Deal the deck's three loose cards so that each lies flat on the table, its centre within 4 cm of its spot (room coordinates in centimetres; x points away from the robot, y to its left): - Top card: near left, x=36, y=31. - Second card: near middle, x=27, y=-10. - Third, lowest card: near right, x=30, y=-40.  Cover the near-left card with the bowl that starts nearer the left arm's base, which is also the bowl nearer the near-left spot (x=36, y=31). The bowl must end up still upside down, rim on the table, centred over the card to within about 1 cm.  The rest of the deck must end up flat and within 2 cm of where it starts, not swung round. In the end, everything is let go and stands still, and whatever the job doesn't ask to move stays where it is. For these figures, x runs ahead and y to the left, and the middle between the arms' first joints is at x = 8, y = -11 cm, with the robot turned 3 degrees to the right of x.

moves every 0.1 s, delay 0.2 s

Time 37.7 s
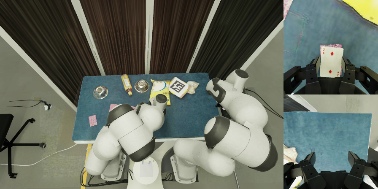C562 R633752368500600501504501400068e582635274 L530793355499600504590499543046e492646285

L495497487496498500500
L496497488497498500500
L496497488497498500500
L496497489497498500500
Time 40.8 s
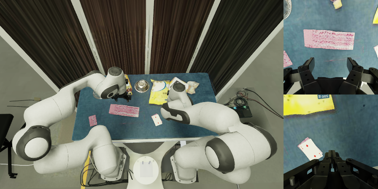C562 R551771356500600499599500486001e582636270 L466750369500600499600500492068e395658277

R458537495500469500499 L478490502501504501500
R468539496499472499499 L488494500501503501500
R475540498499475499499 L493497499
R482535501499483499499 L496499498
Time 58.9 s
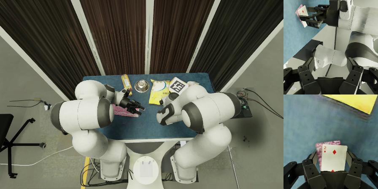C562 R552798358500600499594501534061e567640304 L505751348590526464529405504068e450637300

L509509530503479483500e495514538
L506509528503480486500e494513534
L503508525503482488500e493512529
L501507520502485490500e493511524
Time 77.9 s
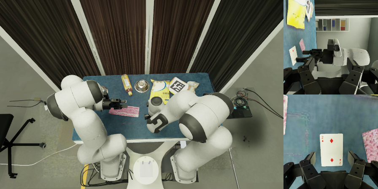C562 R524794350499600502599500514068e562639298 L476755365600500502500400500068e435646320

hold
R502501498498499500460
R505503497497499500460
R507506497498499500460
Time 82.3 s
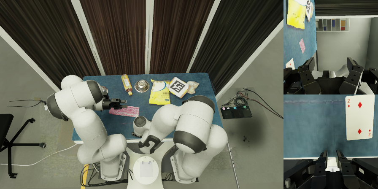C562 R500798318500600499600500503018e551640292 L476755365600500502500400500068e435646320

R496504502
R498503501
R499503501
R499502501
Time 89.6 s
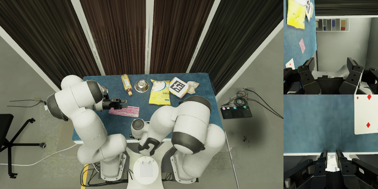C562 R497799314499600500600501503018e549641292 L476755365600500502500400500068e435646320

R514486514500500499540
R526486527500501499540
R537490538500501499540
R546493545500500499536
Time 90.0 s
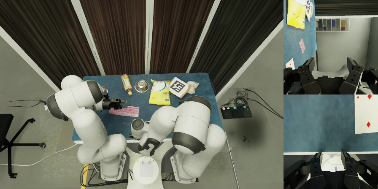C562 R497799315499600500600501503044e549641292 L476755365600500502500400500068e435646320

R539496537500500500527
R529499526500499500518
R516501515500499501509
R509503508
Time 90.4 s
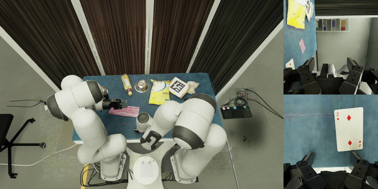C562 R506800325501600500600499501080e551641295 L476755365600500502500400500068e435646320

R506506507
R506507507
R505507507
R505506508
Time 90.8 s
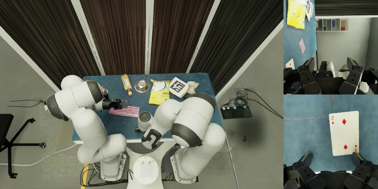C562 R508801326500600500600500501085e551641297 L476755365600500502500400500068e435646320

R504504509
R504504509
R505503509
R505503509
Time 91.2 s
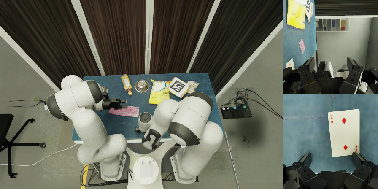C562 R508803326500600500600500502085e549642298 L476755365600500502500400500068e435646320

R505503509
R505503509
R505503509
R505503509
R505503509
R505503509
R505503509
R505503509
R505503509
R505503509
R505503509
R504498506
R503494504
R506488508500491500500
R509483513500483500500
R519483525500472500500
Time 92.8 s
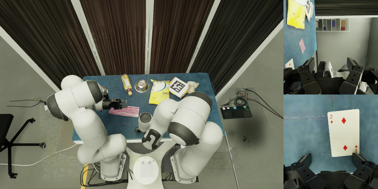C562 R508803326500600500600500503085e549642298 L476755365600500502500400500068e435646320

R530485536500465499500
R538488544500461499500
R541489547500459499500
R538490544499460499500
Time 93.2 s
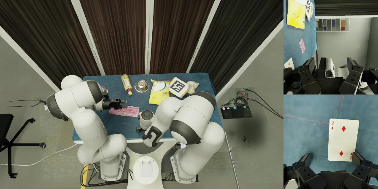C562 R511801331499600500596501528085e552642299 L476755365600500502500400500068e435646320

R533490540499462499500
R523493531499472499500
R516497522500481499500
R509498513499489499500
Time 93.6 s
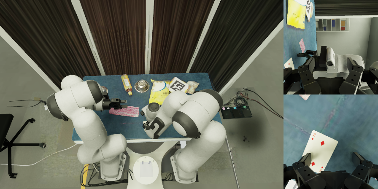C562 R520801342499600500581501559085e556642303 L476755365600500502500400500068e435646320

R506498508499493499500
R505499508499495499500
R505500508499496499500
R505502509500497499500
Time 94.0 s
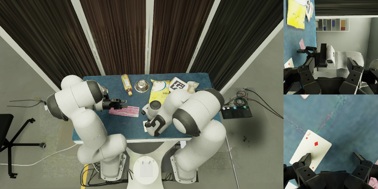C562 R522801346499600500572501569085e557642305 L476755365600500502500400500068e435646320

R506503509
R506504510
R506504511
R506503511
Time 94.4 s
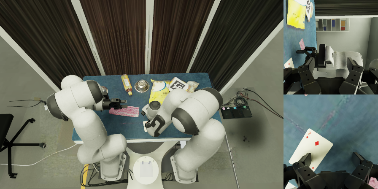C562 R522802345500600499571501571085e556643306 L476755365600500502500400500068e435646320

R506503510
R506503510
R506503510
R506503510
R506503510
R506503510
R506503510
R506503510
R506503510
R506503510
R506503510
R506503510
R506503510
R506503510
R504503509501499499500
R502503507
R498503504501497499500
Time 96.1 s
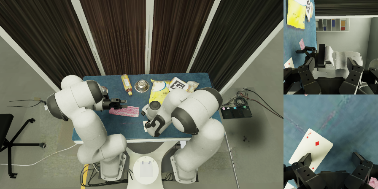C562 R522803345500600500570501571085e556643307 L476755365600500502500400500068e435646320

R494503501501496499500
R488503496500494499500
R483503492500492499500
R481503489500491499500
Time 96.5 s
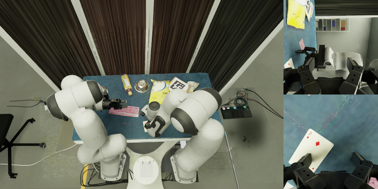C562 R521803345500600500568500573085e555643306 L476755365600500502500400500068e435646320

R479503487500491499500
R479503486500491500500
R480503485500491500500
R480503485500492500500
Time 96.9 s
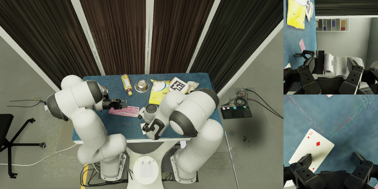C562 R516803341500600501561499579085e553643305 L476755365600500502500400500068e435646320

R481503484500492499500
R500500500500500500500
R500500500
R507500508
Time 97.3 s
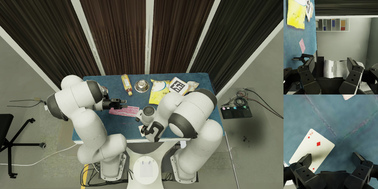C562 R513803337500600501557499582085e552643304 L476755365600500502500400500068e435646320

R508500508
R508500508
R508497508
R508493508
R508486507500513500500
R508480507500526500500
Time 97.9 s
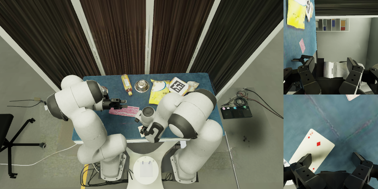C562 R512803336500600501556499583085e552643303 L476755365600500502500400500068e435646320

R508476500499542500500
R507474491499552500500
R506474482499556500500
R505475476499557500500
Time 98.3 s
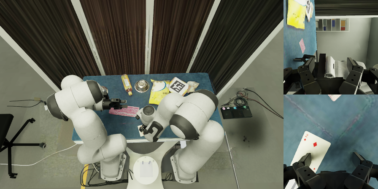C562 R512801338500600501577500564085e553642302 L476755365600500502500400500068e435646320

R506478478499547500500
R507480482499537500500
R508483489499523500500
R508486494499513500500
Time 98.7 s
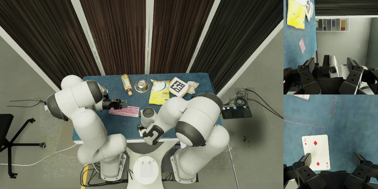C562 R512798332500600500598500522085e555640296 L476755365600500502500400500068e435646320

R507488498499507500500
R506489499499504500500
R506489499499503499500
R506489499
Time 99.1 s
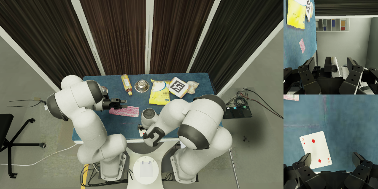C562 R513796330499600500600501504085e557639294 L476755365600500502500400500068e435646320

R505489499
R505489499
R504489500
R505489500
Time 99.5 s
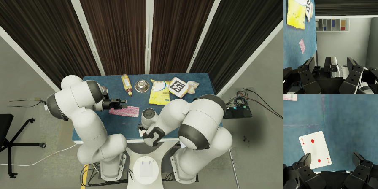C562 R513796330500600500600500503085e558639294 L476755365600500502500400500068e435646320

R505489500
R505489500
R504489500
R505490500
R504490500
R504491500
R504492500
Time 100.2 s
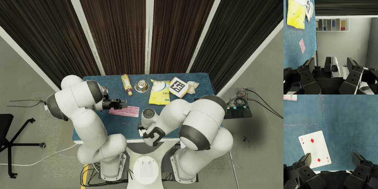C562 R513796329500600499600500503085e558638293 L476755365600500502500400500068e435646320

R503493500
R503493500
R503493500
R503493500
R503493500
R503493500
R503493500
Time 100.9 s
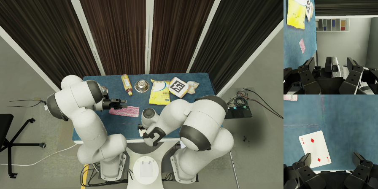C562 R513795329500600499600500502085e559638292 L476755365600500502500400500068e435646320

R503495500
R502497500
R502499500
hold
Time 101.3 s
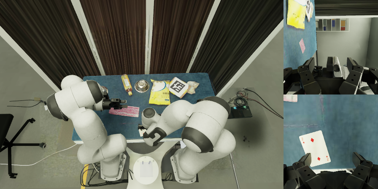C562 R514794329500600499600500502085e560638291 L476755365600500502500400500068e435646320

hold
hold
R500504504
R499507507
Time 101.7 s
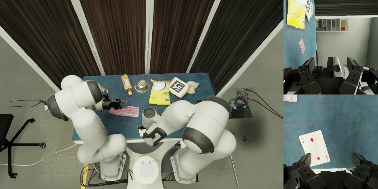C562 R514794329500600500600500501085e561638291 L476755365600500502500400500068e435646320

R498512510
R497517513
R497521513
R496523514
R496523513
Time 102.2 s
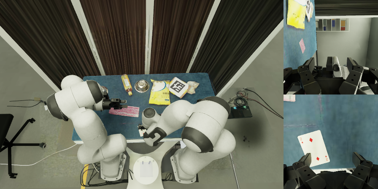C562 R514795329501600499600499501085e560638292 L476755365600500502500400500068e435646320

R496521512
R496519511
R496517511
R496515510
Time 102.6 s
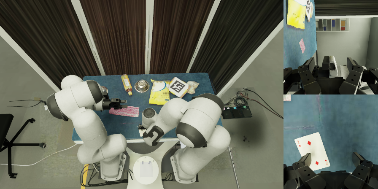C562 R514799330501600498600499500085e556640296 L476755365600500502500400500068e435646320

R496514510502498501500
R496512510502498501500
R496511509502498501500
R495509508
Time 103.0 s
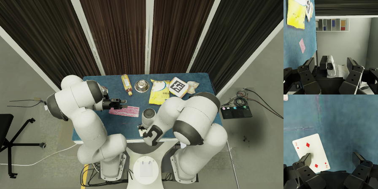C562 R514801330501600498600499500085e554641298 L476755365600500502500400500068e435646320

R494509508
R494508508
R495508508
R495508508
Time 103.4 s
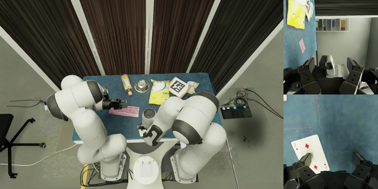C562 R514801331501600499600499500085e553641299 L476755365600500502500400500068e435646320

R495508508
R495508508
R495508508
R496508506
R497506504
R498504501
R499502500
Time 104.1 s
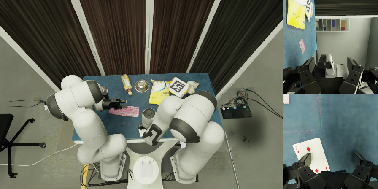C562 R514802332500600500600500501085e552642300 L476755365600500502500400500068e435646320

R499502500
R499502500
R499502500
R499502500
R499502500
R499502500
R499502500
R499502500
R499502500
R498502498
R496502497
R494502494
R491502491
R489502488
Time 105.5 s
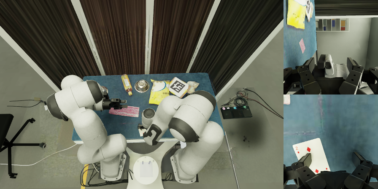C562 R513803333500600500600500502085e551642300 L476755365600500502500400500068e435646320

R488502486
R490503486
R491503486
R493503487
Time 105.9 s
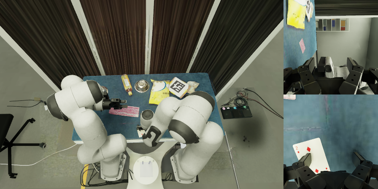C562 R510802330499600500600501502085e550642299 L476755365600500502500400500068e435646320

R494503488
R496503491
R498503493
R500503495
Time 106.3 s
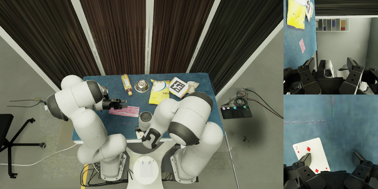C562 R508802327499600501600501502085e549642298 L476755365600500502500400500068e435646320

R501503496
R501503497
R501503497
R501503497
R501503497
R501503497
R501503497
R501503497
R501503497
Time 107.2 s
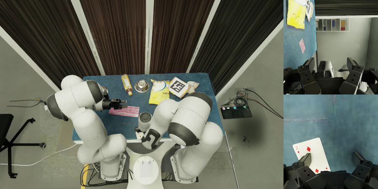C562 R508803327499600501600501501085e549642298 L476755365600500502500400500068e435646320

R501503497
R501503497
R501503497
R501503497
R501503497
R501498498
R501493499
R500488498
R500482498
R496478494
R492475491
R487473488
R485473486
R487475487
